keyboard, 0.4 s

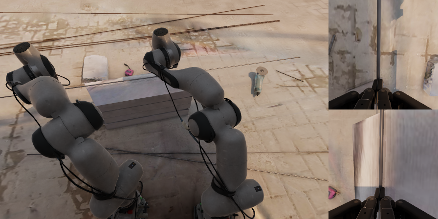R -12 870 859, -1 99 17, 22 17 -96, 5. L -599 863 732, -4 98 19, -21 -20 96, 5. Camera 1209, 2 82 57, 100 -2 0

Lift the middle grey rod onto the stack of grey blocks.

R> x5 L> w1 x5
